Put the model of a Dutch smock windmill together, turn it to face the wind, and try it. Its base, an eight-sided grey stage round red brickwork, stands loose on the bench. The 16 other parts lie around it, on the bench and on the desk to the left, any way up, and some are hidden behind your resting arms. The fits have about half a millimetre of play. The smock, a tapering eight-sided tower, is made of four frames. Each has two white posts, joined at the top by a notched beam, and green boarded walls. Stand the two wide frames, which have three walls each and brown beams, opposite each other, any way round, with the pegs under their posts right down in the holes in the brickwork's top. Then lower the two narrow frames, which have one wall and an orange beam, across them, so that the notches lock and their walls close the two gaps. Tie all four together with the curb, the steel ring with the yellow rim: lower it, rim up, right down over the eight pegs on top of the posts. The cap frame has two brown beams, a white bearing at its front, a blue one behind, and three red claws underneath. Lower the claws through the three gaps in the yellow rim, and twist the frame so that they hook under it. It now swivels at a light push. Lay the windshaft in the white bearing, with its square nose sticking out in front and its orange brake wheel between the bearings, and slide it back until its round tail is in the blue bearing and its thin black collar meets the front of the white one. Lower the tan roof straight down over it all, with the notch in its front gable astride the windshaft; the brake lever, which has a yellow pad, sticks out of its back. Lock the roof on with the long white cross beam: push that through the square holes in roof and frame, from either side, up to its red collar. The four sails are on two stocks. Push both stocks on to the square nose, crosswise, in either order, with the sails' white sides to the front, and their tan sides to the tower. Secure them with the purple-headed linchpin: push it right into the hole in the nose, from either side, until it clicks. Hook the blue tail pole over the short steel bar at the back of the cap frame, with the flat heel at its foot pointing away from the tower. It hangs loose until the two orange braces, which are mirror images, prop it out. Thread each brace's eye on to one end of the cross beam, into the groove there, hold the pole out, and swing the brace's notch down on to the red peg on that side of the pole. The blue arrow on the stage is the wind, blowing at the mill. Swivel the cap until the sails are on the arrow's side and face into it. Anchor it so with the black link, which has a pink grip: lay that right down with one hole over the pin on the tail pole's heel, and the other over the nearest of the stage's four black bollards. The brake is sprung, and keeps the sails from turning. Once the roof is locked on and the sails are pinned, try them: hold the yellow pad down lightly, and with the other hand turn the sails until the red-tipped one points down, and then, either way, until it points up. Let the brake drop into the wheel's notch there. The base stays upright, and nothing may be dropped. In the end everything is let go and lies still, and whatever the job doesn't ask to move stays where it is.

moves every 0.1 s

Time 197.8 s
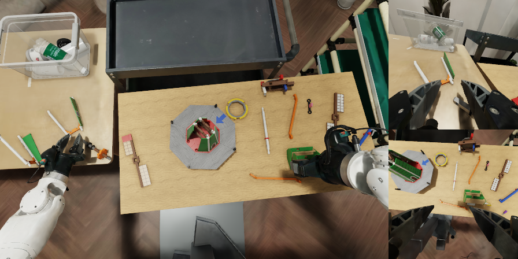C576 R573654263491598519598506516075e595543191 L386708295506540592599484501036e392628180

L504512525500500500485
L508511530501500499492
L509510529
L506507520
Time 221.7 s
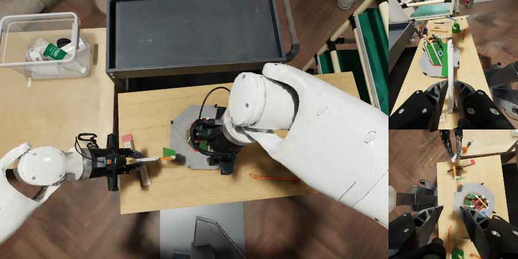C576 R507642269473595485497514599035e569548221 L463668267567574509506507400010e393582196

L534498494490500491492
L534497493490500491492e507508518
L534498493490500491492e506510517
L519502495493500494491
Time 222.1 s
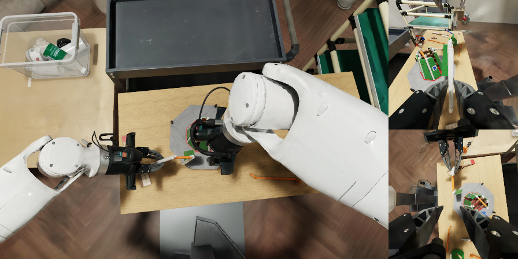C576 R507642269473595485497514599035e569548221 L476666265576565501506494400010e396584203

L516502495494500495492
L521497497494499494491
L522498496494500494491
L512500498496501497492
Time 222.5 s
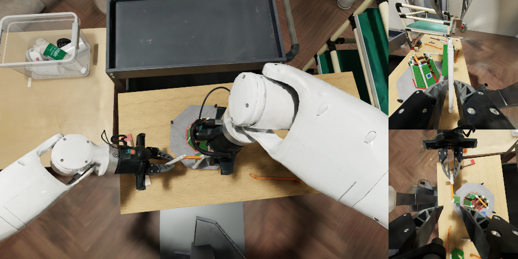C576 R507642269473595485497514599035e569548221 L483666264581558497506486401010e398585207

L510501497497501498492
L512499499497500497492
L511499498497500497491
L509499499497500497492
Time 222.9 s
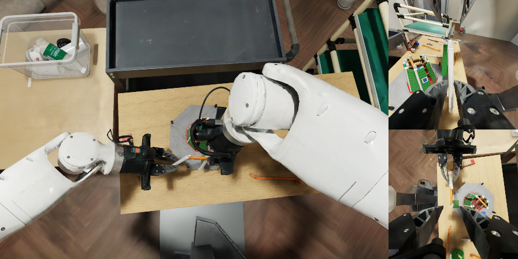C576 R507642269473595485497514599035e569548221 L487665264584555494505482402010e399586210

L508499499498500497492
L507500499498500498492
L507500499
L506499499498500499492
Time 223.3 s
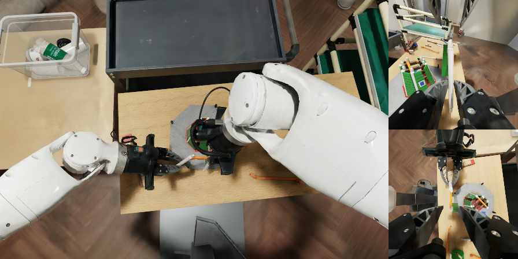C576 R507642269473595485497514599035e569548221 L490665263585552493505479402010e400586211

L506499500498500498491
L504500500e499505501
Le498504499
hold
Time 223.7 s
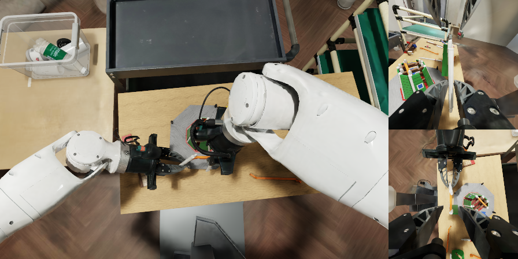C576 R507642269473595485497514599035e569548221 L492665263586551492504478403010e400588212

hold
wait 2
R495508497500500500492
R490517494501499501492
R490522492
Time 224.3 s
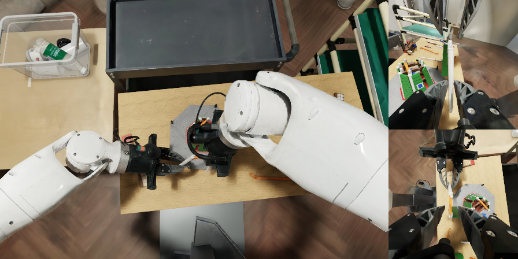C576 R505646268472595487497513599028e568549222 L492665263586551492504478403010e400588212

R492522494
R494516496
R496510496
R497505498e503505504
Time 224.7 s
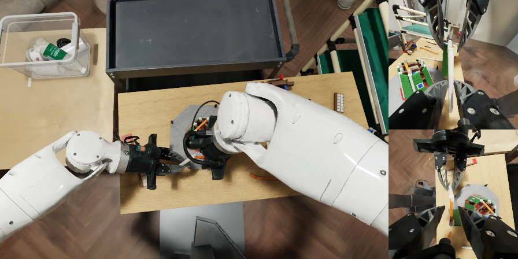C576 R503652267472595486496513599028e568551225 L492665263586551492504478403010e400588212

R498503498e503505503
R500501499499500500472
R500501500499500500472
R500501500500500500486
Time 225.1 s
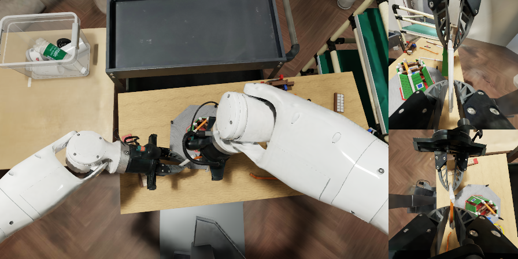C576 R503652266472595486496514599006e568552225 L492665263586551492504478403010e400588212

R500500500500500500495
R500500500500500500495
R500500500500500500495
L500500500500500500520
L500500500500500500520
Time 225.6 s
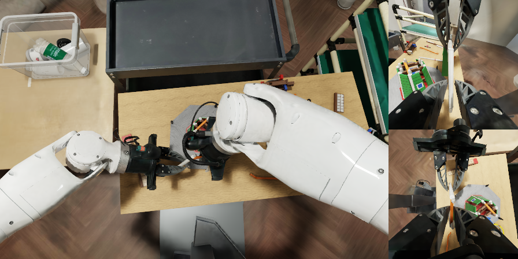C576 R503652266472595486496514599006e568552225 L492665263586551492504478403020e400588212

L500500500500500500514
hold
hold
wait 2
L490494501
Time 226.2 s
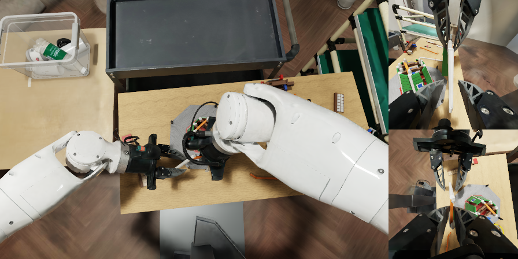C576 R503652266472595486496514599006e568552225 L491664263586551492504478403028e400588211

L483490502
L481490504
L489494502
L491495501
